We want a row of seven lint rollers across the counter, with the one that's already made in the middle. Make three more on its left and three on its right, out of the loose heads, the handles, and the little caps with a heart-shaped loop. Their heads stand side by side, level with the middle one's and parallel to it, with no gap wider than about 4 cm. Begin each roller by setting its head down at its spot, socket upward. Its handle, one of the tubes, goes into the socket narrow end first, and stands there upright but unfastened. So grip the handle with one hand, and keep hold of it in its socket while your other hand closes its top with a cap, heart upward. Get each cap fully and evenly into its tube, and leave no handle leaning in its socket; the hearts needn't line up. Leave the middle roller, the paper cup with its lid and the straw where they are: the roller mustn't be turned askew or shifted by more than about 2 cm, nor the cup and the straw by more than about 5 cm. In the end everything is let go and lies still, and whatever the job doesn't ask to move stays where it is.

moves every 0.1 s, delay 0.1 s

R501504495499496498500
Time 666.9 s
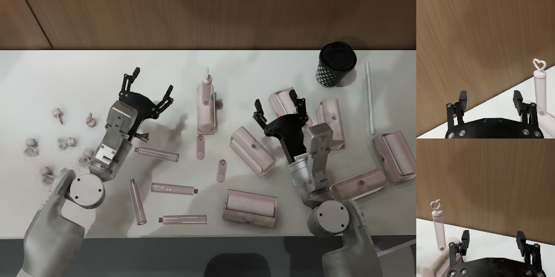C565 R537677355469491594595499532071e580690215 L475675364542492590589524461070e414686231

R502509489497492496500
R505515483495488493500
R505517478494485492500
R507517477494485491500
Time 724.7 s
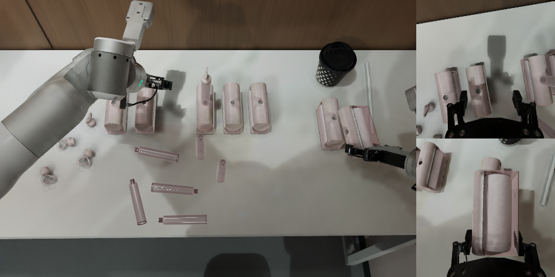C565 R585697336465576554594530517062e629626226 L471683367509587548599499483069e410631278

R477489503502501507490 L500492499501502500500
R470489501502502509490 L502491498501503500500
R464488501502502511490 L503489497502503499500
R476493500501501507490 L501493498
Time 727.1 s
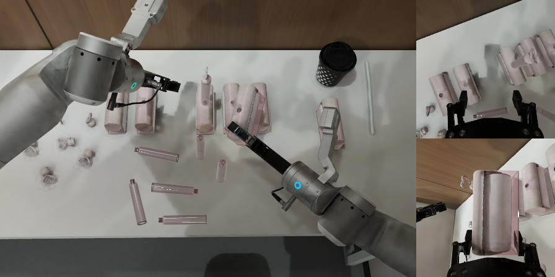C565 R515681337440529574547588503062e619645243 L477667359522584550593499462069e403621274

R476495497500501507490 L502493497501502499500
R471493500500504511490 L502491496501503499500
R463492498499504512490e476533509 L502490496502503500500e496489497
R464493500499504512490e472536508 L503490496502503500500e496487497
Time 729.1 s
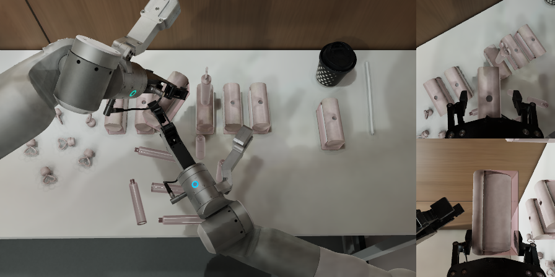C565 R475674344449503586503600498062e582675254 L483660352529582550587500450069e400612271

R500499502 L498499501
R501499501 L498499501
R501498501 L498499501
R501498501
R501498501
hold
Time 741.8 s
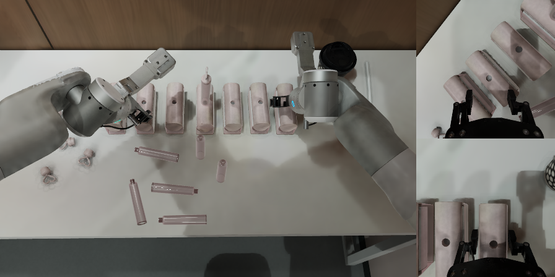C565 R551707369499589546600501501046e593643272 L463695361511585552570531435053e401616273

R501505498
R501505497
R501505497
R501505497
R501505497
R501505497
R501505497
R501505497
R501505497
R501505497499500499514
R501505497499500499508
R501505497499500500505
hold
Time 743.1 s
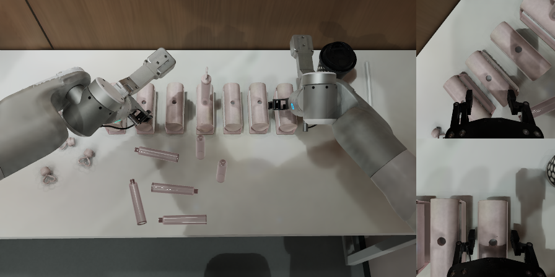C565 R551709368500589545600500501053e593643272 L463695361511585552570531435053e401616273

R500498502
R500498501
R500492501 L494500501500501497490
R500486500 L487500501501502494490
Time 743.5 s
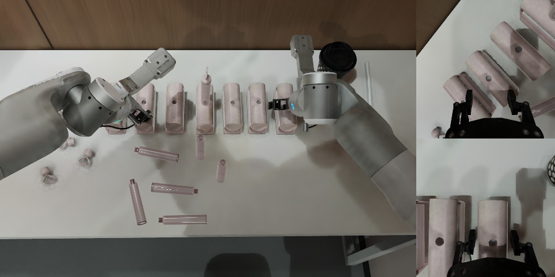C565 R551709368499590545600500500052e593643272 L464695361512585552570530435051e400616272

R500475497 L475500501502501491493
R500466495 L471501500503502488500
R493469489502492500491 L467502500503502488500
R486475483502485500491 L467505497502502488500
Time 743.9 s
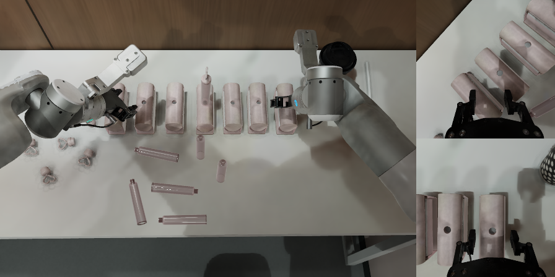C565 R550701365499590544600500502051e596641271 L455694362527580554571522433043e392617265

R482482479501482500494 L470506497502502489500
R480484478501481500500 L471507497502502491500
R480487477500481499500 L474508496502502491500
R479488476500481499500e510484496 L475510495502501492500
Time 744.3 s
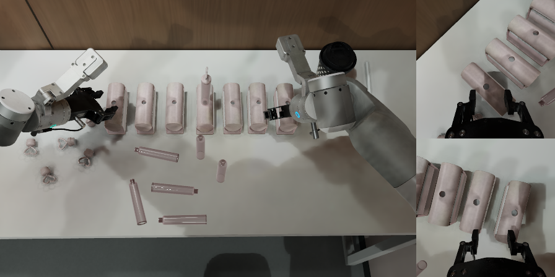C565 R542695355487590542596501528044e602638268 L445695361542572555570513430043e384619257

R479489475501482500500e510482497 L476513494502501493500
R481489474501482499500 L479513493502502492500
R489493485500489499500 L485510495500501496500
R487493485500489499500 L486512495500500496500
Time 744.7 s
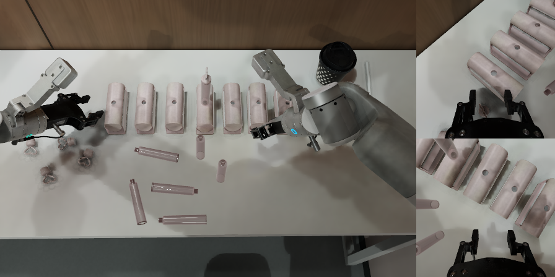C565 R533693345477590537586501551044e605634266 L437698360551565556569508428043e381622253

R482492478500484499500e504481500 L488511495502502494500
R486493484501488500500e504477501 L487512495501500496500
R490492486502490499500 L487512495501500496500
R484492479501486498500 L488512493501502494500
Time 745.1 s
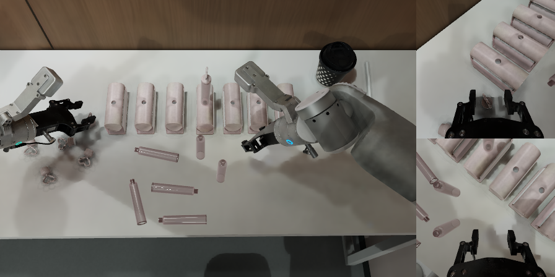C565 R527691338472590532576501565044e606629266 L433701358557560556568505427043e380625251

R485493482500488499500 L487512494500501496500
R487494486500490500500e499480503 L490511495501500497500
R488496485500490499500e498476503 L492510495501500497500
R490494488501491498500 L491510495500500497500
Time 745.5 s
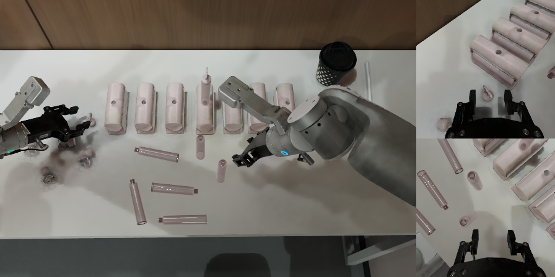C565 R521690330467591525564501577044e606625266 L429705356562555556566502425043e380628251

R490495490501493499500 L492507496501500498500
R494496494501495500500 L496505498
R495497495501496500500e498480501 L497504498500500499500
R495497496501496499500e496476502 L496504498500500498500
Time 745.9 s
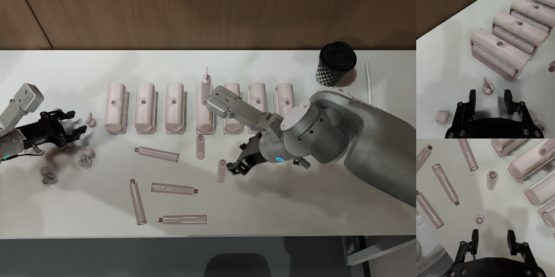C565 R517690326465591522556501583044e605620267 L427707355564553556566501425043e380629250

R496496496501496498500 L497504498
R495496496501496500500 L498504498501501499500
R495497495500496500500 L499503499
R495496495500496500500e496482501 L498504499500500498500
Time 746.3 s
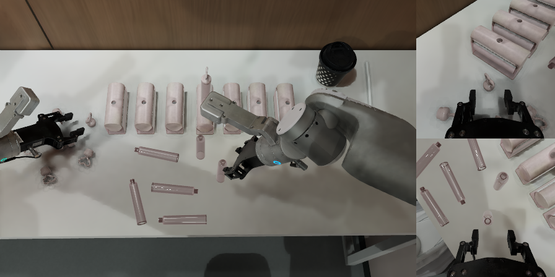C565 R515689323465591520552501586044e604615268 L425708354565551556565501424043e380630250

R497496497e495480501 L500502499
R500496501 L499502499
R499497501
R499497501
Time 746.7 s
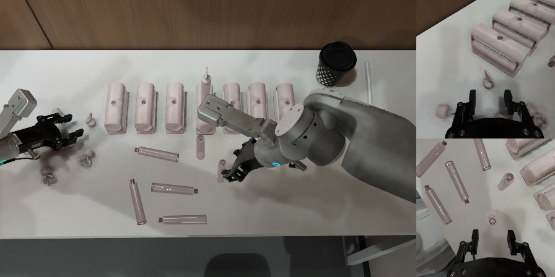C565 R515689322465592519550501587044e603611268 L425709354566550556565500424043e381631250

R499497502
R499497502
R500498501
hold
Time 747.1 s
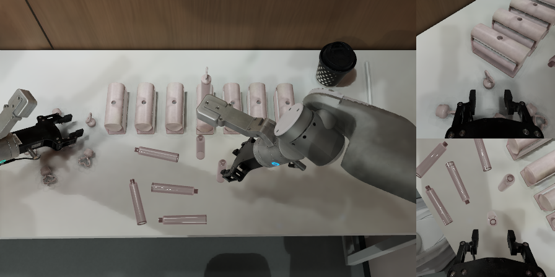C565 R514689322465591520550501587044e603611268 L425709354566550556565500424043e381631251

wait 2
R496509502 L506505506
R493519504 L513510511
R491528503 L518513513
R491531502 L517513514
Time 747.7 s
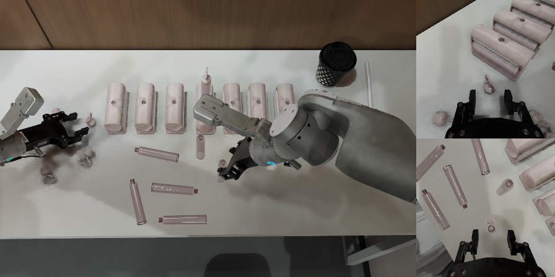C565 R512693325464591521550500587044e601612270 L429712357566550556565500424043e383633254

R492526501e488505508 L513511512
R495521500e490503507 L511508509
R498511500500500499473 L505504505500500500460
R499504501500500499473 L502501502500500500460
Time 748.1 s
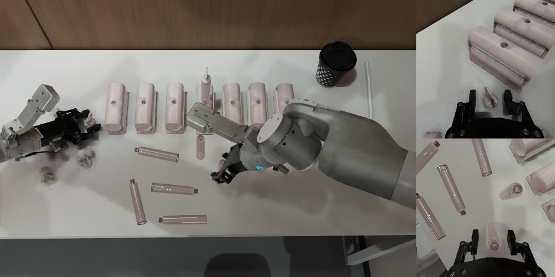C565 R510700326464591520550500587039e597614273 L433715361566550556565500424037e387636258

R500505498499500500483 L500501501500500500470
R501504498 L501501500500500500480
R501504497 L501500500500500500480
R501504497 L501500500500500500480
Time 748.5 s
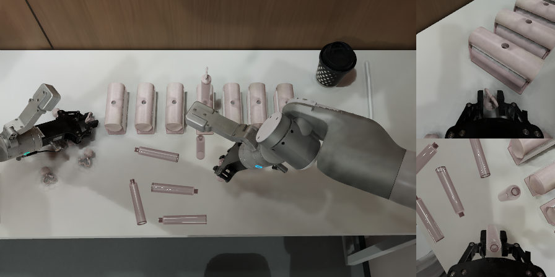C565 R509700326464591521550500587020e598615273 L433715361566550556565500424021e387636258

R500503498502500504507
R500501498504500509500
R501501497506500513500
R500501497508500516500
R507507493503500507500
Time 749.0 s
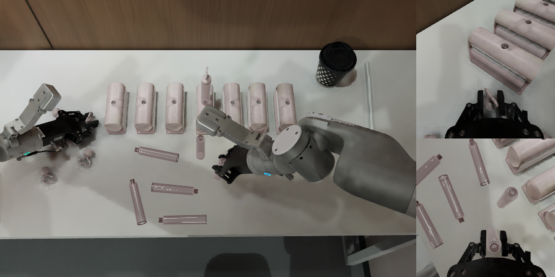C565 R509700327449580530550499587020e604618268 L433715361566550556565500424021e387636258

R514512490497500497500
R519515488493500488500
R500500500500500500500
R500500500500500500500
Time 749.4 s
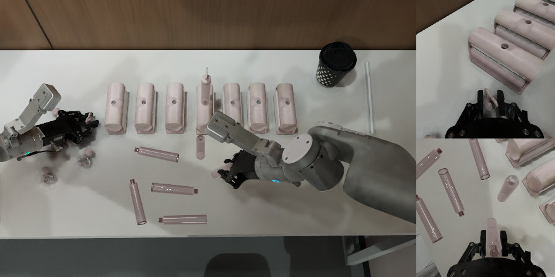C565 R511701325451582529550499587020e607619266 L434715361566550556565500424021e387636258

R505503497498500497500
hold
R496495503
R497495503
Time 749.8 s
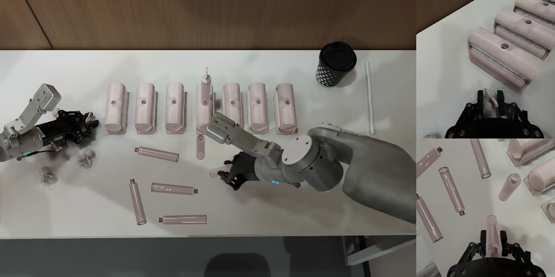C565 R512702324452584528550500587020e606619266 L434715361566550556565500424021e387636258

R498496503
R500496504
R500496504
R499496503
R499496503
R500496502
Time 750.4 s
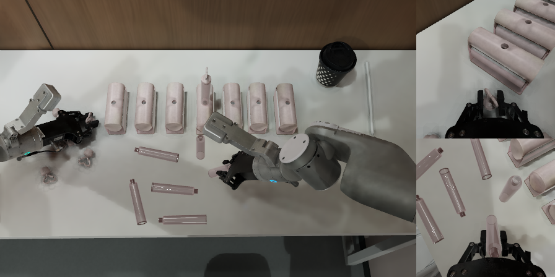C565 R511702324453584527550500587020e606619267 L434715361566550556565500424021e387636258

R500498502
hold
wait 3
R508505495499500499500
R517511491497500497500
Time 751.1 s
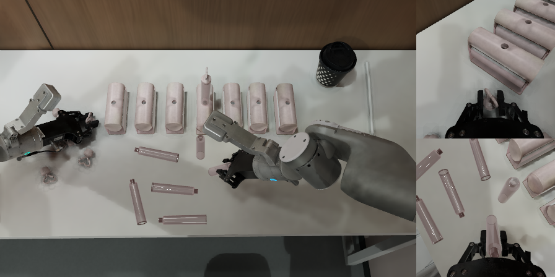C565 R511702325453584528550499587020e606618267 L434715361566550556565500424021e387636258

R521513488494500491500
R520513488492500486500
R514512491491500484500
R512511493491500484500
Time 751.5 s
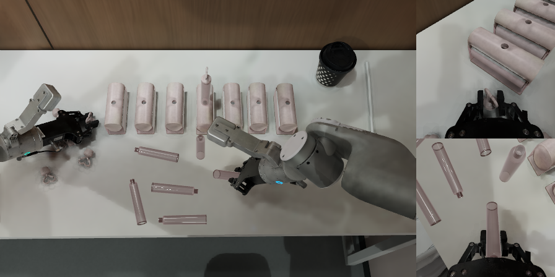C565 R519706321465592520550501587020e604617268 L434715361566550556565500424021e387636258

R509510495492500484500
R509510496492500484500
R507511497492500484500
R507512497492500484500e456483517
